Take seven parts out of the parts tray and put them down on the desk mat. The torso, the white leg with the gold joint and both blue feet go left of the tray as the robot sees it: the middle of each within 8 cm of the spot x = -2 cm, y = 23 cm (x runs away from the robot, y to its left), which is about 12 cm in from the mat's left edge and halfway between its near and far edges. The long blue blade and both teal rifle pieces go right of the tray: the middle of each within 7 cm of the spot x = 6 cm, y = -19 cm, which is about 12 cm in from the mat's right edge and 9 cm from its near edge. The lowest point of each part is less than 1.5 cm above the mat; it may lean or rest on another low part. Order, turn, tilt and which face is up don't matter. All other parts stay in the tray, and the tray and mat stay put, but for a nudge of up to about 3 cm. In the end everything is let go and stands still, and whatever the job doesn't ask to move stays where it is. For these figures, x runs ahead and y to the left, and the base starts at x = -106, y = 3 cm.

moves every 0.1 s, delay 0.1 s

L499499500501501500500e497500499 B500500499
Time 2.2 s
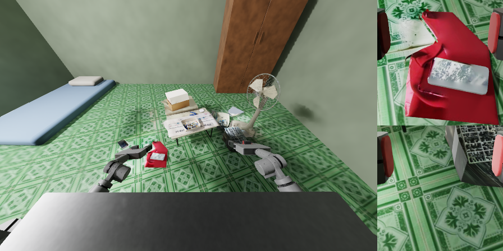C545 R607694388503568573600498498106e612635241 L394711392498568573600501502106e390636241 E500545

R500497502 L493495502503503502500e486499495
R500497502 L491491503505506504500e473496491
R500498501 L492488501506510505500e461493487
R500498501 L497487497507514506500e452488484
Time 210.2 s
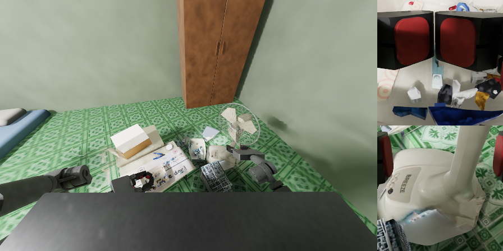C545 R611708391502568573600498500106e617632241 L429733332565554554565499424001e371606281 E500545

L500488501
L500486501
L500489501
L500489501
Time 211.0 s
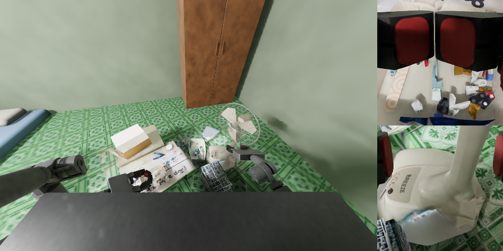C545 R611708391502568573600498500106e617632241 L429723331565554554565499424001e367597287 E500545

L499486501
L499491501
L500497501
hold
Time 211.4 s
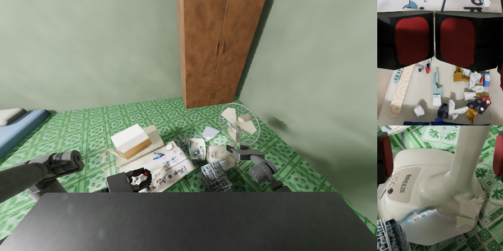C545 R611708391502568573600498500106e617632241 L429718332565554554565499424001e366593289 E500545

hold
L500505500497497502506
L499512498495493505500
L499512499495493505500
L499512499494493504500
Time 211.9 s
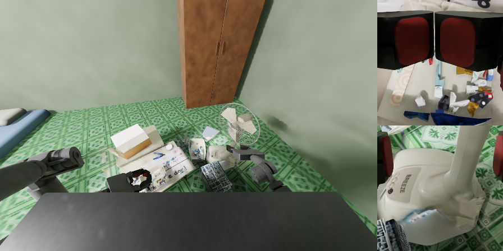C545 R611708391502568573600498500106e617632241 L427721331558559556569499428001e366591291 E500545

L500513498493493505500
L500513498494493505500
L500512499494493504500
L500514498493492504500
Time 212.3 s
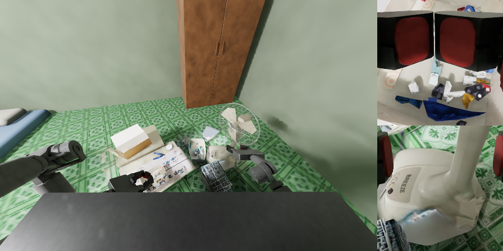C545 R611708391502568573600498500106e617632241 L427727330549568555576498436001e369588294 E500545

L500513499493493504500
L499512498493493503500
L499513498493492503500
L499513498493493503500
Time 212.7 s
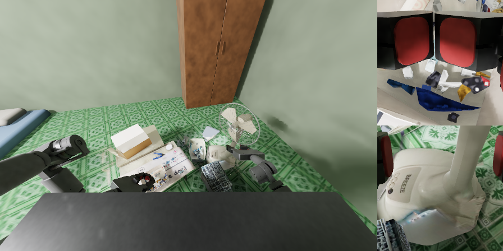C545 R611708391502568573600498500106e617632241 L427732329539576552583495445001e373586297 E500545

L500512499496497502500
L500512500
L500511500
L500510500
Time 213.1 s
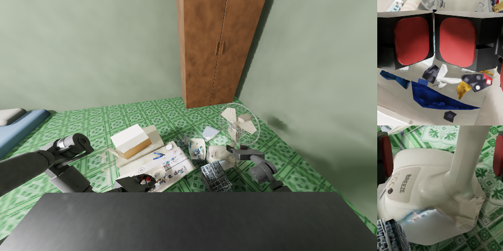C545 R611708391502568573600498500106e617632241 L427737329535579550586495449001e376587299 E500545

L500508500
L500507499
L500505500
L501504500
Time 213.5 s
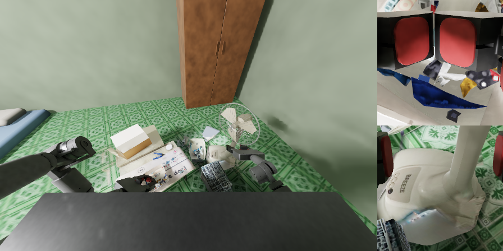C545 R611708391502568573600498500106e617632241 L427741329534579550586495449001e377589298 E500545

L502502503
L503501505
L504500507
L504500506
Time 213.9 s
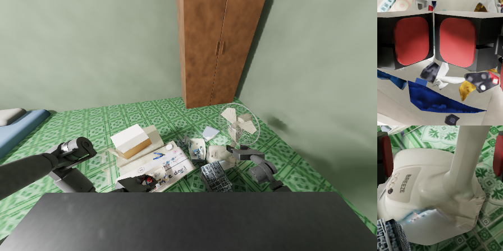C545 R611708391502568573600498500106e617632241 L428742330535579550585495448001e378590298 E500545

L503500506
L504500507
L504500507
L504500506
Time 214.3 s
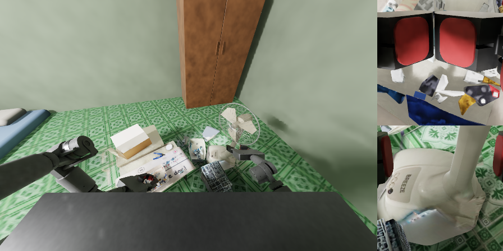C545 R611708391502568573600498500106e617632241 L430742333535579550585495448001e379589299 E500545

L501500504
L500500501
L500497499
L499493499
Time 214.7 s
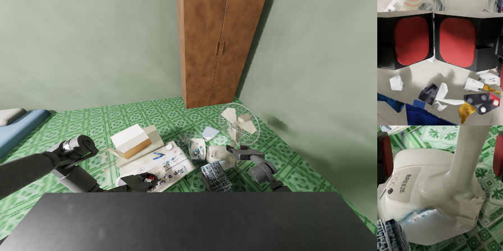C545 R611708391502568573600498500106e617632241 L431742334535579550585495448001e380589299 E500545

L499490499
L499487500
L499486500
L499491501
